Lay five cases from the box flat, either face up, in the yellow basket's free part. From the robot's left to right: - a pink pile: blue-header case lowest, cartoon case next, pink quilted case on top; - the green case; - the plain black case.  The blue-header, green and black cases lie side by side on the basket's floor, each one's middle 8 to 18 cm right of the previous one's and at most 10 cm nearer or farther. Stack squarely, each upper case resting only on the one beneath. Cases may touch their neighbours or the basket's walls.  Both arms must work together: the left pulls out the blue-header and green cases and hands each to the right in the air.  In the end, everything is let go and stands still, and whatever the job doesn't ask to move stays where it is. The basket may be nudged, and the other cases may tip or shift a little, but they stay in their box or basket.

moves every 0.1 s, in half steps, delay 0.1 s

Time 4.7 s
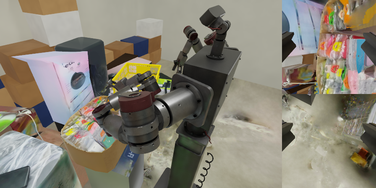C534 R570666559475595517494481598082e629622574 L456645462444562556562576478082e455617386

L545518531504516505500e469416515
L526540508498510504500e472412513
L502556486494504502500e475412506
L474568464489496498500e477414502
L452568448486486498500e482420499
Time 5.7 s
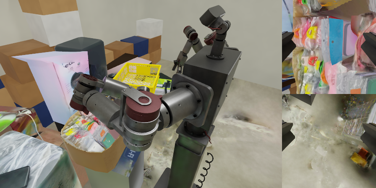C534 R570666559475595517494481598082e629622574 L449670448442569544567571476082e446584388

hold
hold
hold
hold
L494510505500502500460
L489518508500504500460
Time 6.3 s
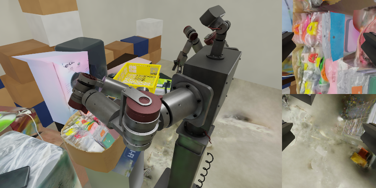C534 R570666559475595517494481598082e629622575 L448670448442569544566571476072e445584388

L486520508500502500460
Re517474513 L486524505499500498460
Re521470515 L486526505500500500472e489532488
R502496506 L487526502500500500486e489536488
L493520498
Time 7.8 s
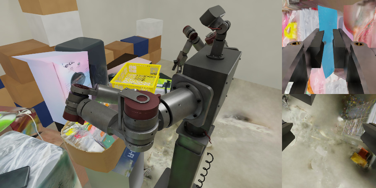C534 R570666559475595517494481598082e632616577 L446682449457581539577556469011e438589378

Re508488504 L506496498490498465500e470478452
Re508488504 L506498498491496467500e477486462
L505504496488496467500
L505506496488498467500
L503506500491496467500
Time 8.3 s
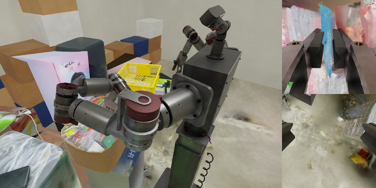C534 R570666559475595517494481598082e633615578 L448683448484594528589526464011e433584370

L501510502489496468500
L500512500488496467500
L500514500488496467500
L503510500493496480489
L504504499498498494489
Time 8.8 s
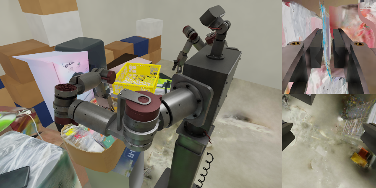C534 R570666559475595517494481598082e633615578 L447685449508598520594500465004e432584369

hold
hold
hold
hold
R498484497494504505484 L500480500
R494468495488508507484 L500458500
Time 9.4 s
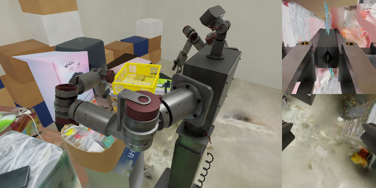C534 R569665559473595516495482598078e634614578 L448684448508598520593499464000e432583369

R489444495480512510489 L500426503
R487428492473516514500 L498404504
R481420491470518517500 L496394505
R480422490472518516500 L497394502
R470428482472518516500 L500394500
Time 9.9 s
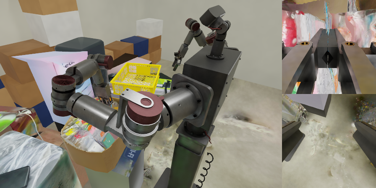C534 R565647556463593498510506599066e635610579 L448662448508598519593499464000e433573367

R459430478470516517500 L502394499504500502500
R448436469470516517500 L510396490511500509500
R438442463470516517500 L516400481517500513500
R432444458473514517500 L513404481521504519500
R432446458473516517500 L511408487522506523500
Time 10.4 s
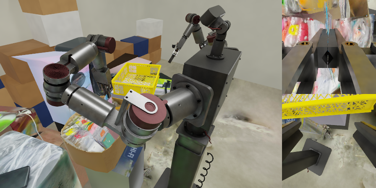C534 R552632549449584482524534591066e627610580 L452637445501596529593510464000e433561361

R429446458471514518500 L507424502522508526500
R431448456470514517500 L502438513520508530500
R432448458472516516500 L500446517517510530500
R432448458473516517500 L501446522517510530500
R432448458473516517500 L503446520518510529500
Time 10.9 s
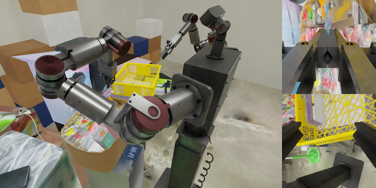C534 R534617538433568471530561574066e617613578 L452621447480587545584539463000e435553355

R432448458470516517500e450524482 L503446520517510530500
R430448459470516517500e445528479 L501448519517510530500
R431450456472514516500 L504448519517510530500e510490510
R433450455473514517500 L503448520518510529500e509494513
R432448458473516517500 L504450519517510530500
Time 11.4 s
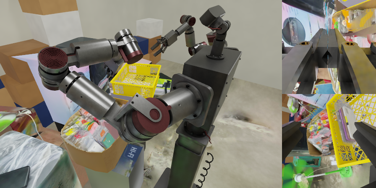C534 R516604528419549467529582549066e606618574 L453607452464571561567565464000e438548357

R432448458472516516500 L503448518517508530500
R432448458473516517500 L504446519517508530500
R447458465478512514500e448522466 L503458515512508523500e503504518
R463470473485508511500e454520467 L504470512510506517500e497514517
R481484484492504506500 L502490506506504508500
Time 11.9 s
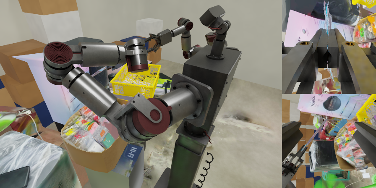C534 R501593519410531470524594526066e596622568 L454595456454553571549582471000e441547359

R494496495
hold
hold
hold
R492494499496500501500e492502496
R465478493484500502500e473508480
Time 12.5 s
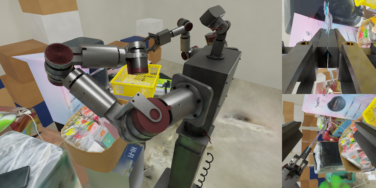C534 R499591518409529470523594525066e590624564 L454595456454552572547583471001e440548360

R431462486471500504500e447514457
R402458478460500502500e427520434
R377470464454500499500e415520414
R360494444452498493500e412518393
R354528416455496486500e416514378
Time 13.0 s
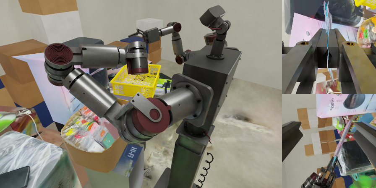C534 R472584513409518464523597489066e576627548 L454595456454552572547583471001e440548360

R359558385463496480500e426508368
R376582358472494476500e438500367
R403590340481490474500e452494374
R434588342489490478500e470492391
R460570368495492484500e483494416
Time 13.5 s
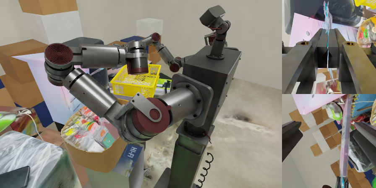C534 R443605481415527455543585470066e562628520 L454595456454552572547583471001e440548360

R482544414499494488500e491494447
R496516464e496496478
R500502490
hold
hold
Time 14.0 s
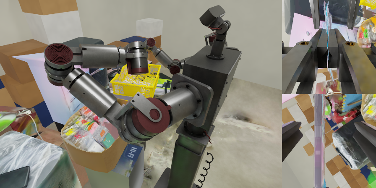C534 R441611469418531453548583471066e560628510 L454595456454552572547583471001e440548360

hold
R500500500498500501460
R500500500498500501460
R500500500500500500460
R500500500500500500465
R500500500500500500478
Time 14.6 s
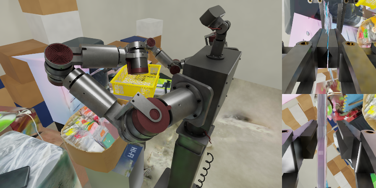C534 R441609470417530453547583470008e560628510 L454596456454552572547583470001e440548360

R500502500500500500494
R500500500500500500494
R500500500500500500495
L500500500500500500540
L500500500500500500540
L500500500500500500540
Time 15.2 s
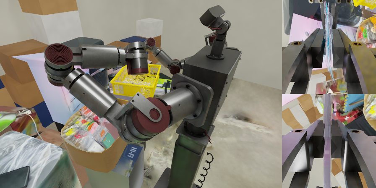C534 R441609470417530453547583470007e560628510 L454596456454552572547583470029e440548361

L500500500500500500540
L500500500500500500539
L500500500500500500526
L500500500500500500510
hold
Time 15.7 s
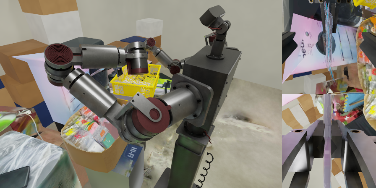C534 R441609470417530453547583470007e560628511 L454596456454552572547583470081e440548361

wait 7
R501504504502498499495e500498503
R505512514504496499495e501500512
R510524530510494500495e504504519
R514538547514494499495e507506530
R521548559518492497495e510508537
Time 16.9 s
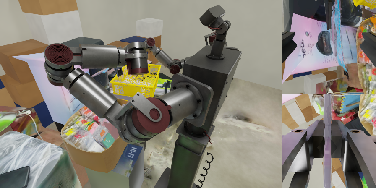C534 R443614475419534452548585479007e561628515 L454596456454552572547583470081e440548361

R530554572522488499495e511506546
R538554579522484499495e516508553
R545556586522482499495e520506557
R553552590524480502495e524506559
R563548590524478505495e528508562
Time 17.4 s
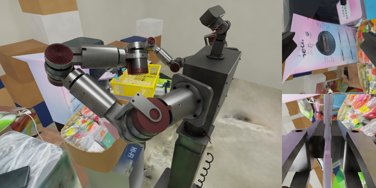C534 R454628494427544448548587507006e565630527 L454596456454552572547583470081e440548361

R569544588522476506496e532508561
R574536587523476508496e535504561
R577528582521476509496e536504560
R579522578518476511496e539502556
R578516572517478513496e539502550
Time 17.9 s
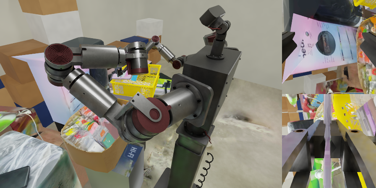C534 R473636514437550441534587536005e573631542 L454596456454552572547583470081e440548361

R574512564517478513496e537500547
R569506554514480512496e535498541
R561502547511484512496e530498535
R552500537510486510496e527498527
R539500526508490507496e520498520
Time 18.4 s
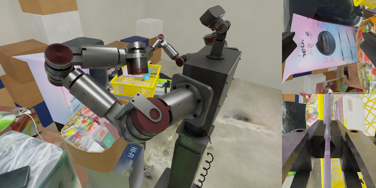C534 R490638527442550436516584552005e581631551 L454596456454552572547583470081e440548361

R522500516504496505496e511500512
R508502507e505500504
hold
hold
hold
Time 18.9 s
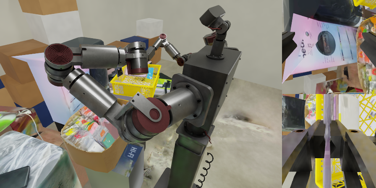C534 R493638528442550435514584553005e583631553 L454596456454552572547583470081e440549362

hold
L494516502499496498500e501504509
L481560509495488494500e501518529
L468620511489480488500e501542552
L463672507483476487500e501566569
L466706495483474490500e506584580
L480722480482476493500e511598579
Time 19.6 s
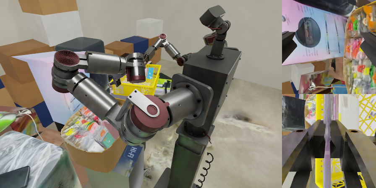C534 R493638528442550435514584553005e583631553 L445627458446561558560576475081e441560372

L497716465482482493500e515604571
L511692457485488493500e517600554
L517650458489492495500e517582540
L516594471492496499500e513554525
L509538489e507522510
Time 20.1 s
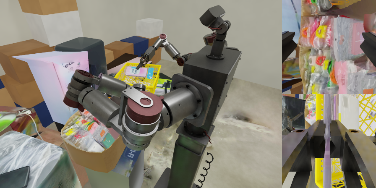C534 R493638528442550435514584553005e583631553 L446669449443569544566571475081e444579385

L503510498
hold
hold
hold
R498512501 L492508503500500500460
R496522501 L484514505500500500460
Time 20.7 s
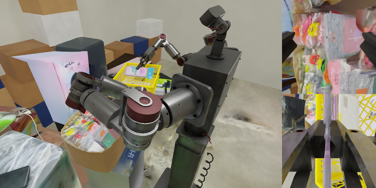C534 R493639529442550435513584553005e583631553 L446670449443569544566571475071e444583386

R497518500 L487512502500500500460
R497518500 L490514503500500500460e488524487
R496524501 L488520504500500500474e488530487
R497518502 L491518501500500497488
R494520502 L491518501
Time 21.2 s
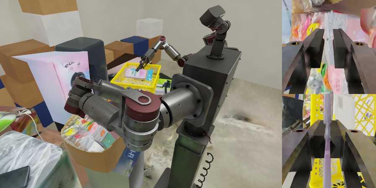C534 R492643529442550436513584553005e584633552 L443674451443569545566571475011e442586384

R490524503 L490522503
R493518500 L493516500
R493516500 L494516499
R491522501 L492520503e498528494
R494518502 L496516501e498528494
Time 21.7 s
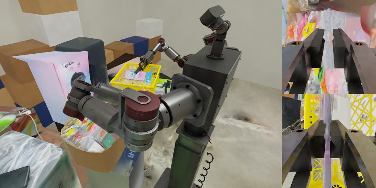C534 R489648530442550436513584553005e585634552 L441679451443569545566571475011e441589383

R494518499 L499512498
R493524500 L497510500
R496518498 L497508500
R496518498 L502506499
R493524498 L506506498
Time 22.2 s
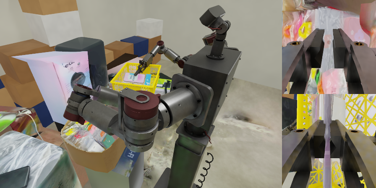C534 R488653530442549436513584553005e585635551 L440680451443569545567570475011e440592381

R495518496 L504506499e502520499
R496518495 L508502497493500488500e485500479
R494524495 L514502492489500471500
R495520496 L506498495493498478500
R495518496 L503496498493496478500
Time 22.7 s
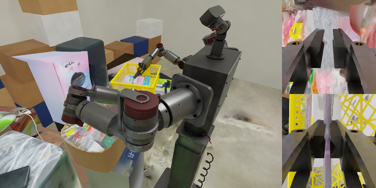C534 R487658529442550436513584553005e585636550 L442681451453578541574560472011e437590377

R494522495 L509500496488500469500
R496518495 L505498496493498478500
R496518495 L503496498495496479500
R494524495 L508502497490500473500
R494518495 L504500499493498480500
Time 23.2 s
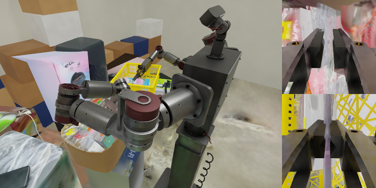C534 R485663528442550436513584553005e585637548 L445682449472590533586539466011e433585371

R495514494 L502502499493496480500
R494518495 L506508498490500473500
R495520496 L503508500491496467500
R496516495 L500510500488496467500
R499512496 L500512500488496467500
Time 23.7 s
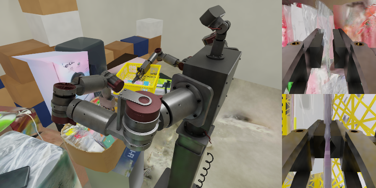C534 R484667527442549436513584553005e585638547 L445684449494597524592515463011e432583369

R500508497 L504512502488496467500
R500504500500500500540 L504510499493498480488
R500502500500500500540 L506504501498496494488
R499502498500500500535
R499502498500500500516
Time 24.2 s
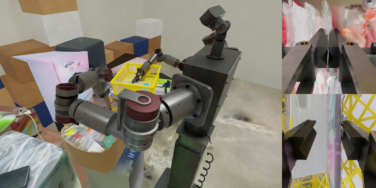C534 R484668527442550436513584553044e585638547 L445685450508598520594500465001e433584370

R500500500499500498505
hold
hold
hold
R505494506 L500488500
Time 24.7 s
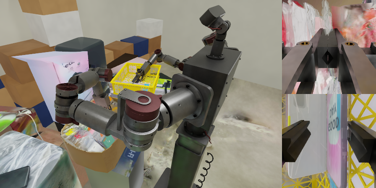C534 R484669527442550435514584552048e585638547 L445685450508598520594500465000e433584370

R509488513 L500476500
R511486515 L500472500
R509486516 L498472501
R502460506 L498438501
R495434496 L498402501
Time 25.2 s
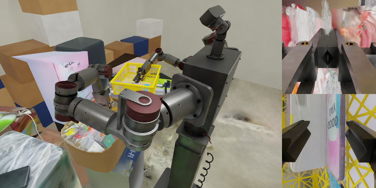C534 R486665529443550435515584552048e585637548 L446677449508598519593499465000e433580370

R478430474497504500509 L495384504
R464434454490508497509 L495384504
R470458460492506499505 L500420503
R482478476494504499500 L501454502503500500500
R487488482496504498500 L500470497504500502500
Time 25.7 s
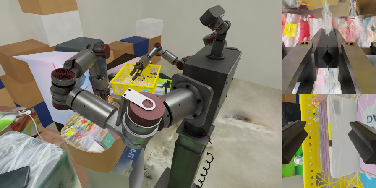C534 R481652522440548435519586546056e581635546 L445654449508598520594499465000e434569368

R488488484496504498500 L502472496
R490488483493504498500 L502470496
R488486484493504498500 L500470497501500502500
R487488482496504498500 L500470497502500503500
R489488485496504498500 L502474499
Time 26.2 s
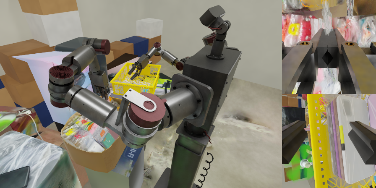C534 R477649518439546436523588542056e579636543 L446647448506597522593502465000e434566366

R491488484494504499500 L502474496505502504500
R488488484494504499500 L505472494506502505500
R488486484496504498500 L504470492506500505500
R488488484495504496500 L505472494506500505500
R487488482494504499500 L505472494506500505500
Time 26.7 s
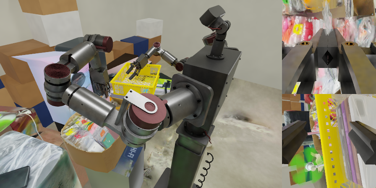C534 R475646514437545436526589537056e578636541 L447640446503597526593507464000e433563362

R487488482494504499500e489502478 L504472492506502505500
R488486484495504496500 L504470492506502505500
R491488484495504496500 L504474495505500504500
R477474465489510495500 L507456500512504513500
R461458447482516493500 L510436503519506526500
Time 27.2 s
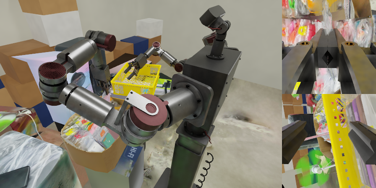C534 R470641509434542438531591528056e575636535 L449633445497595532592515464000e433559358

R456452436481516494500 L508432511521510532500
R456452436481516494500 L506438518521512532500
R454450434481516494500 L505442521521510532500
R454450434481516491500 L505442521519510533500
R454450434481516491500 L507442520518510531500
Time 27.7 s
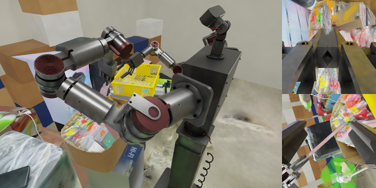C534 R459629494427537442542591505056e569636524 L451617449475583550580546463000e435552355

R456448436481518494500 L507442520518510531500
R457450435481518494500 L507442520519510533500
R456450433482516493500 L508442521519510533500
R454448434482516493500 L510444520516512533500e510494520
R454448434481516494500 L509444519518512531500e509500523
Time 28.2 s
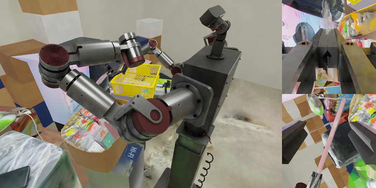C534 R446616479420532450547586481056e563632512 L453601454458563565559573467000e439547357

R465460446485512496500 L508458514515508524500
R477468458490508497500e487482489 L505468511511506519500
R489484478496504498500e492490506 L502484506505502511500
R496494495 L501496502e500506510
Le498508507
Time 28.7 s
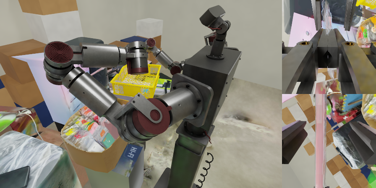C534 R441610469418531453548583471056e560628506 L454595456453552572547583471000e441546360

hold
hold
hold
R500500500500500500460
R498500501500500500460
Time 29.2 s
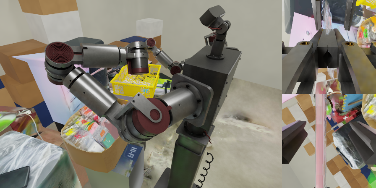C534 R441610469418531453548583471044e560628506 L454595456453552572547583471000e441547360

R500500500500500500460
R500500500500500500476
R500502500500500500491
R500502500499500498495
R500500500500500500495
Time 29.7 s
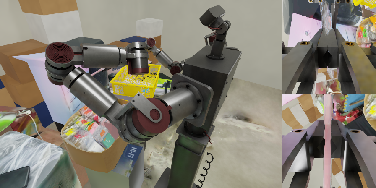C534 R441609470417530453547583470006e560627506 L454596456454552571547583470000e441547361

hold
L500500500500500500540
L500500500500500500540
L500500500500500500540
L500500500499500498540
L500500500499500498540
L500500500500500500526
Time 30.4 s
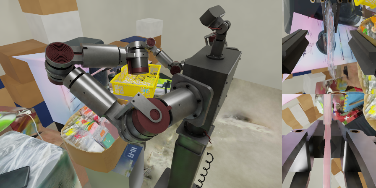C534 R441609470417530453547583470006e560627506 L454595456453552571548583471071e441547361

L500500500500500500510
hold
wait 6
R502504503e500500503
R506516518506496498496e501500514
R512532536513492498496e502502526
